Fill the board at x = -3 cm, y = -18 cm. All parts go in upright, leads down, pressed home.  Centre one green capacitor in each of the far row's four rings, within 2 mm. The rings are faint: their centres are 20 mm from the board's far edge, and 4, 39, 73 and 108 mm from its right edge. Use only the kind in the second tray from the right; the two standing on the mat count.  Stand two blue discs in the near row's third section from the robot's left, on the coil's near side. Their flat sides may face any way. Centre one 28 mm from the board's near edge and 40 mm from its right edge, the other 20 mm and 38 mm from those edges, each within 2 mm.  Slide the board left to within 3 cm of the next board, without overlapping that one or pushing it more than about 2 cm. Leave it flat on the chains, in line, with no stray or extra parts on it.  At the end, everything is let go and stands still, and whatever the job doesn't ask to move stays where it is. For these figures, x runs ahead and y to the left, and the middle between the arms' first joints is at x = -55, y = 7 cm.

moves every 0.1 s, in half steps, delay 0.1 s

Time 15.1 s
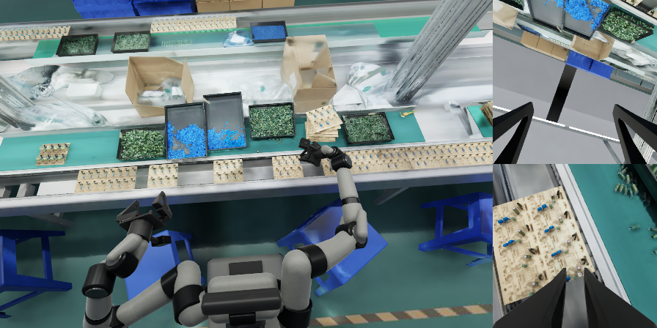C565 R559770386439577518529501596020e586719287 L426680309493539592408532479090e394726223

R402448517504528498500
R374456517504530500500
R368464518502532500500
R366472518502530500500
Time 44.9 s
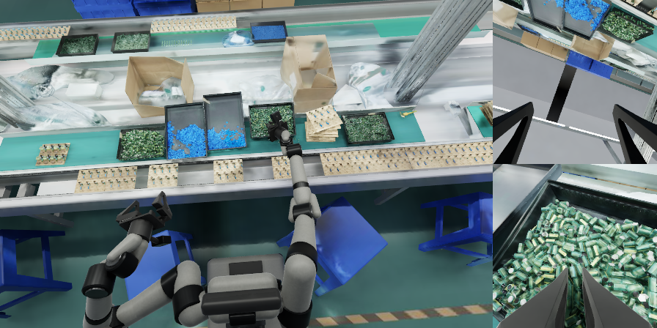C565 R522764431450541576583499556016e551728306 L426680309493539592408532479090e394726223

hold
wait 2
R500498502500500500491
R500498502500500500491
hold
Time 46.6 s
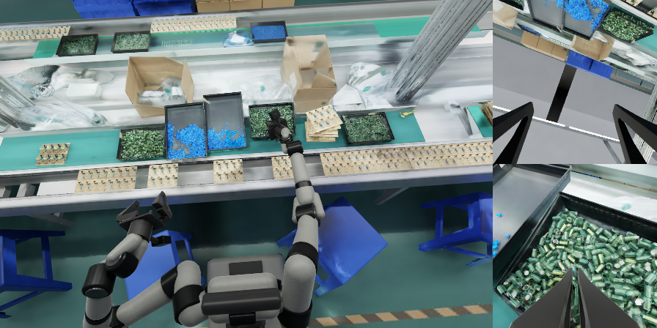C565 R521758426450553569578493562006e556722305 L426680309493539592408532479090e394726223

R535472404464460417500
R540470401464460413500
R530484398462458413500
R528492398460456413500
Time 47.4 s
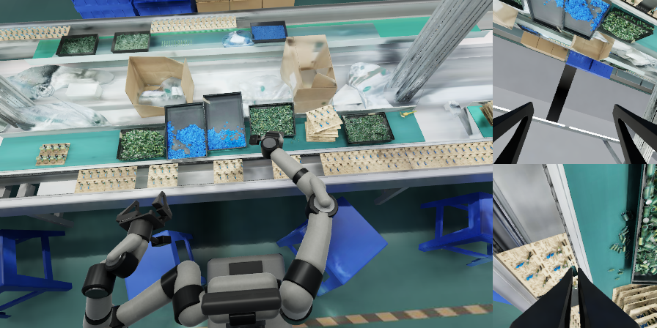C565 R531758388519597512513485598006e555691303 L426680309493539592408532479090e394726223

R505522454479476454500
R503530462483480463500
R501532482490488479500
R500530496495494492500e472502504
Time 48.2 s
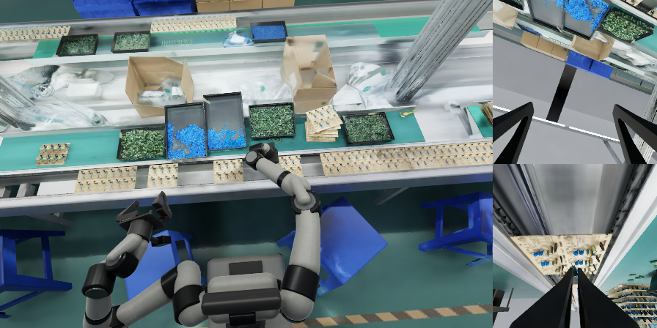C565 R533767379549587503494499600006e544689304 L426680309493539592408532479090e394726223

hold
R500504500
R500506500
R500504500
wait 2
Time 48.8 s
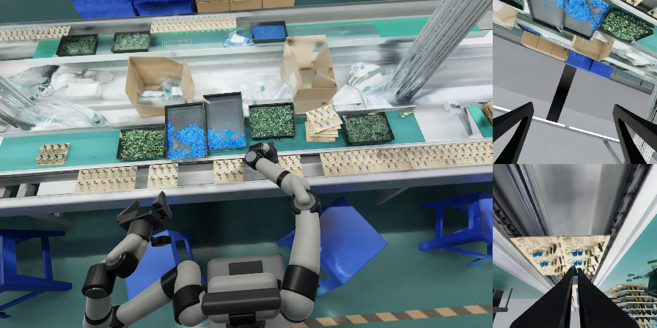C565 R533767380549587504494499600006e544689304 L426680309493539592408532479090e394726223

R500506500506500500500
R500508500512500499500
R496512498516500499500
R502516496518502497500
R506516496516504499500
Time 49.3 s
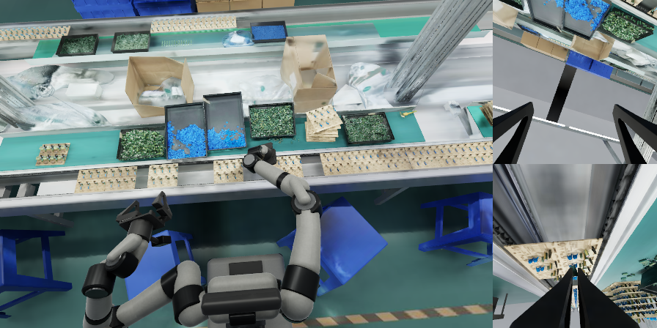C565 R531767381549586514493487599006e545690304 L426680309493539592408532479090e394726223

R504516496514502499500
R504512496510502499500
R504512494508500499500
R504508496
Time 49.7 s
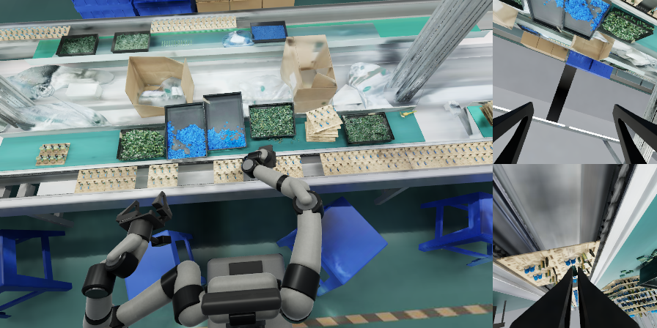C565 R531769381549585521494479598006e546691304 L426680309493539592408532479090e394726223

R504506496
R506504496
R506504496
R506504496
R504502496
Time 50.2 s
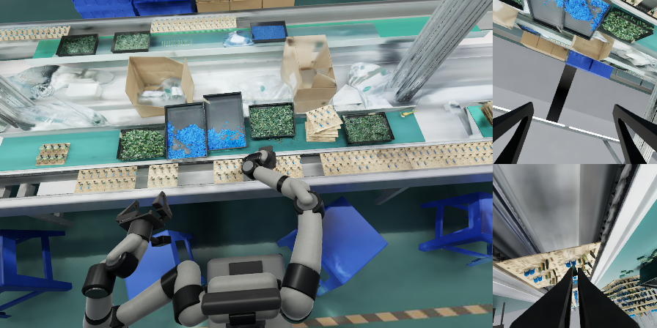C565 R531770381549585521494479598006e547691304 L426680309493539592408532479090e394726223

hold
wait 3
R504504500
R508508501
R508508501
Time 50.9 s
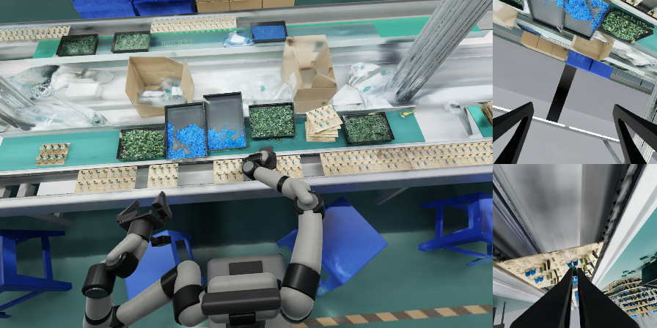C565 R532771380549585521494479598006e547692304 L426680309493539592408532479090e394726223

R502512500
R498512502
R498512502
R498510500
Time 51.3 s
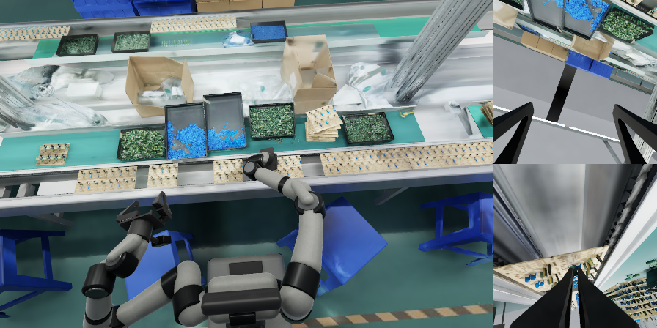C565 R533773380549585521494479598006e548693304 L426680309493539592408532479090e394726223

R498510500
R498514498
R498516496
R500500500
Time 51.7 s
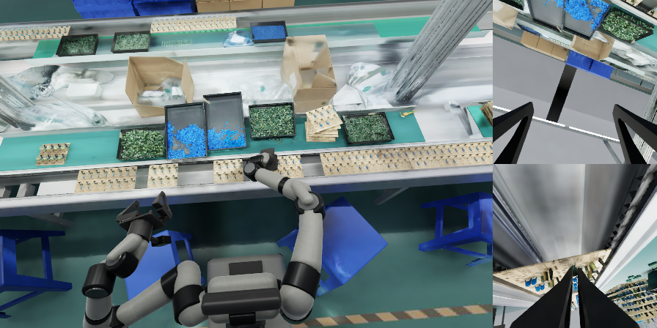C565 R533774380549584522495478597006e548694304 L426680309493539592408532479090e394726223

R500500500500500500500
hold
hold
R496502500500500500515
R496502500500500500515
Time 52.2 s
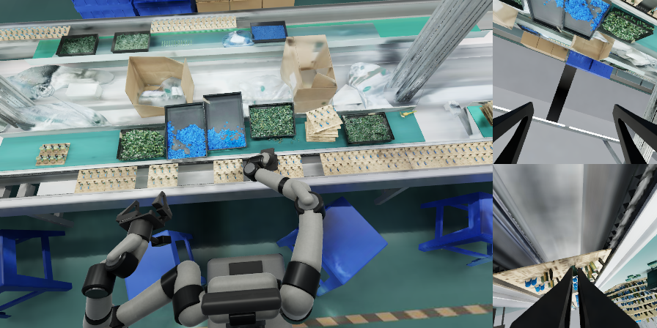C565 R533774380550584522494477597010e548694304 L426680309493539592408532479090e394726223

R498500500500500500510
R498500500
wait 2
R500494500
R498488500
R498478500497500516500
R498468500496500532500
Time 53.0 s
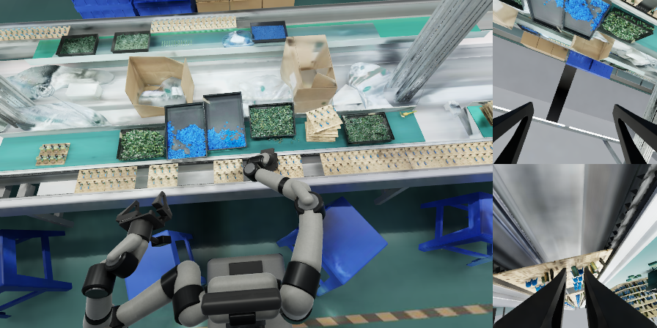C565 R533774379548585521495478598019e550693304 L426680309493539592408532479090e394726223

R508462505496502560500
R520468505492504578500
R526484502490504585500
R531504494486504583500
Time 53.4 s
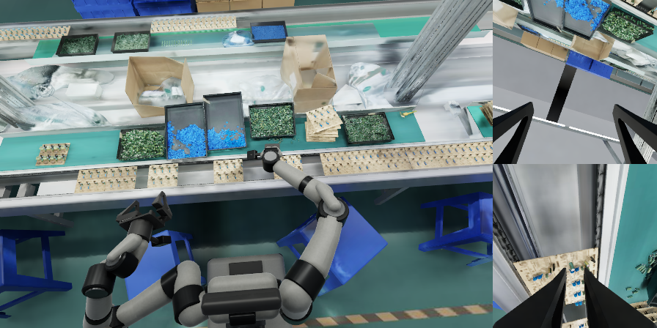C565 R529766380505598517502482598019e566692298 L426680309493539592408532479090e394726223

R521512490486502575500
R515508493489502567500
R510506499492502554500
R514510499493502546500
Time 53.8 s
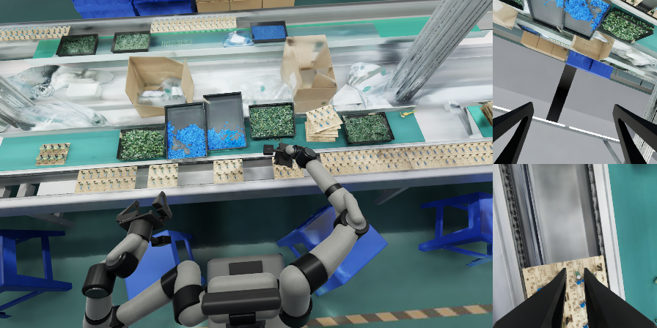C565 R530767379456589509508494599019e580699292 L426680309493539592408532479090e394726223

R512514499496502532500
R510514501496502522500
R506510502499500510500
R506506506
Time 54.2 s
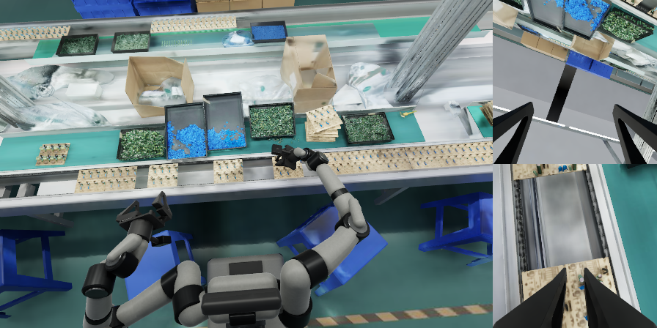C565 R532770379439579507510499599019e582705290 L426680309493539592408532479090e394726223

R502500504
R502496504
R504496504
R504494504
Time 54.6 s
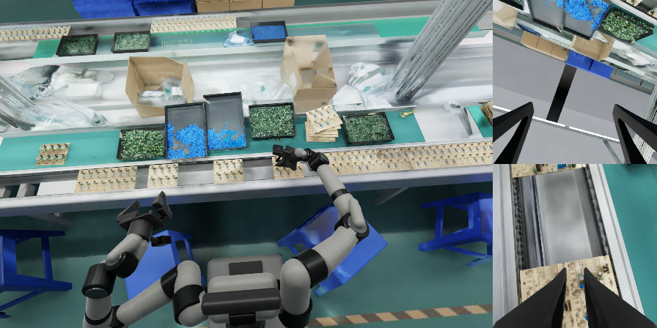C565 R532771379438578506510500599019e582706290 L426680309493539592408532479090e394726223

R504494504
R504494504
R504496504
R502498502
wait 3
R502502506
R503504512
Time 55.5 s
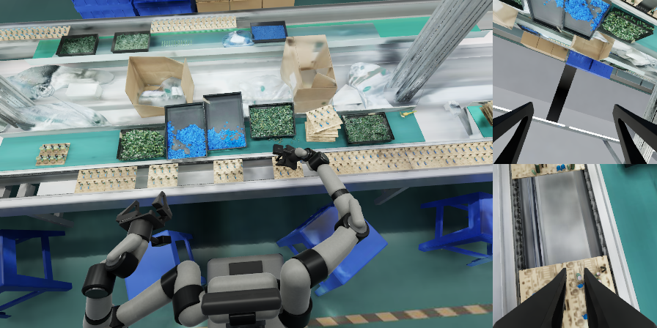C565 R532770379438578507510499599019e582706291 L426680309493539592408532479090e394726223

R499510508
R492516499
R494512496
R498508498
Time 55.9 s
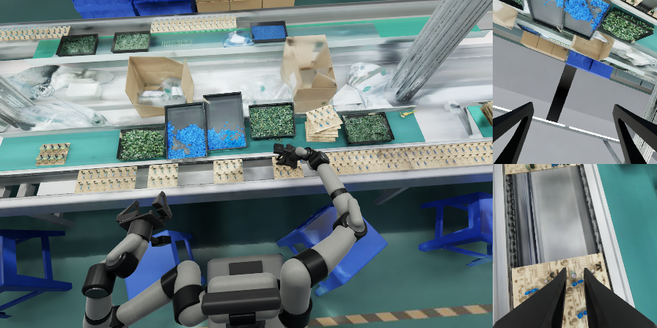C565 R533772381438578507510499599019e581707291 L426680309493539592408532479090e394726223

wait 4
R496502498
R494502498
R494502498
R494500498
R496500500
hold
R496500498
hold
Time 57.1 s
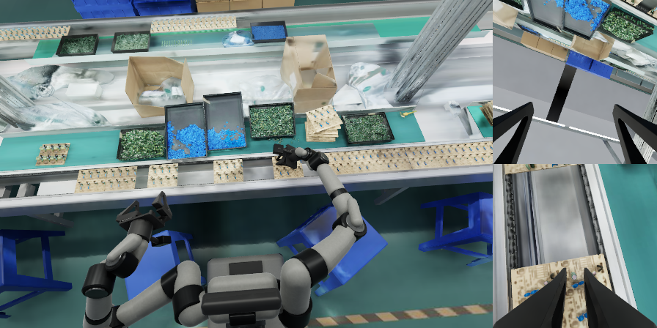C565 R532772381438578507510499600019e581707292 L426680309493539592408532479090e394726223

hold
R498502500500500500487
R498500500500500500487
R500500498500500500494
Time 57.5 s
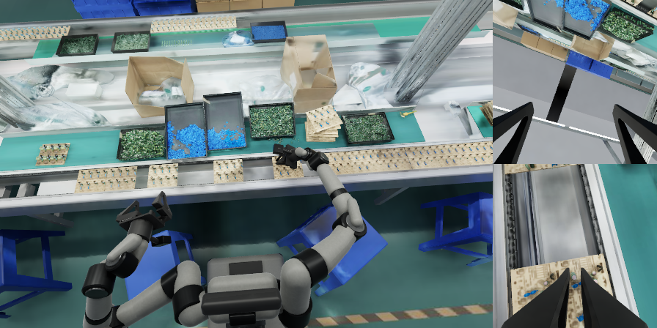C565 R532772381438578507510499599009e581708292 L426680309493539592408532479090e394726223

hold
hold
hold
hold
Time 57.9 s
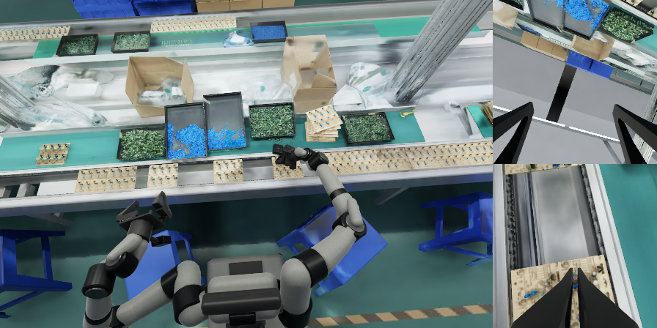C565 R532772380438578507510499600005e581707291 L426680309493539592408532479090e394726223

hold
R500492500
R500484500
R500472500
R504462502
R523458510500504496500
R543464511498508494500
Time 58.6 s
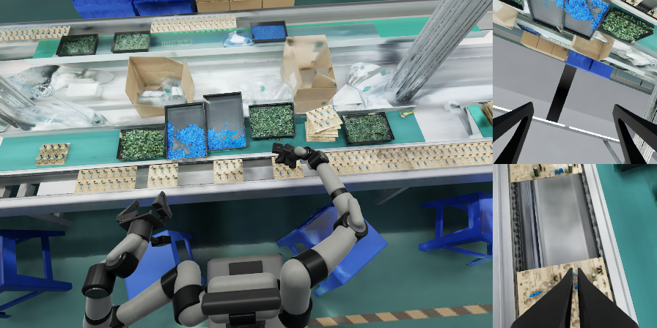C565 R532769380438578507510499599005e582706291 L426680309493539592408532479090e394726223

R567474517499512490500
R585480520499514488500
R582488524499516488500
R572492523499514488500
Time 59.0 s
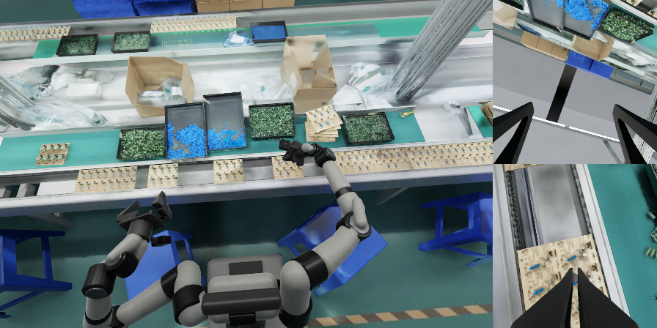C565 R542766382443582510516500599005e582703290 L426680309493539592408532479090e394726223

R543500519499508492500
R525506518500504496500
R503506514
R499506510
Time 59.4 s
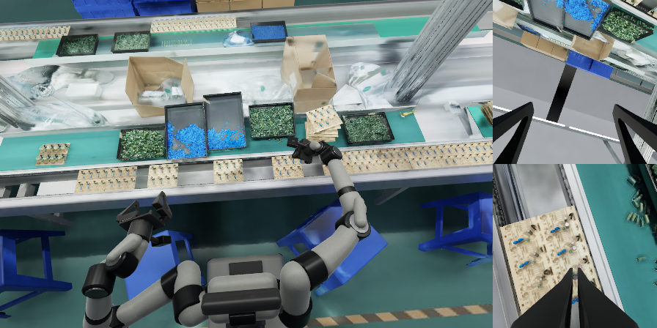C565 R551766386448585513522499598005e582702291 L426680309493539592408532479090e394726223

R502504506
R504502502
R504498502
R504496502
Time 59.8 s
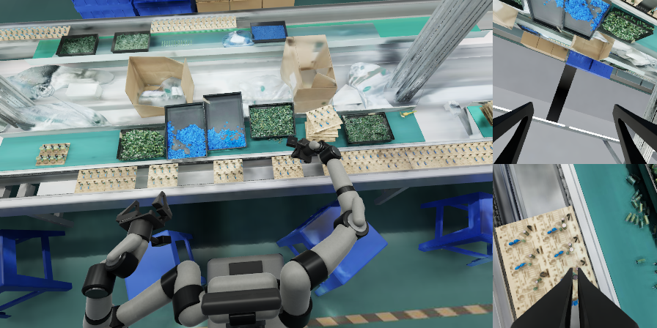C565 R551767386448585512522499598005e581703292 L426680309493539592408532479090e394726223

R504496502
R504496502
R502498502
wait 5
R502504502
R504510504
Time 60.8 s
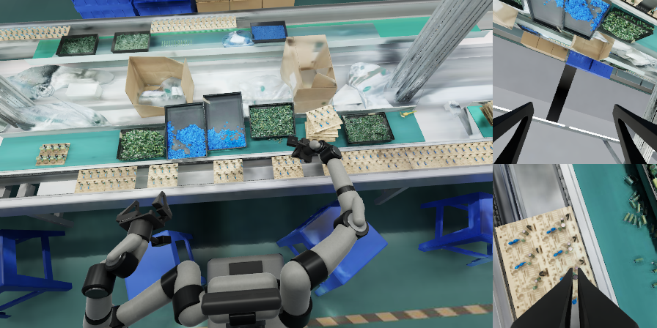C565 R551767387448585513522499598005e581703292 L426680309493539592408532479090e394726223

R504514506
R500512502
R498512500
R498512500
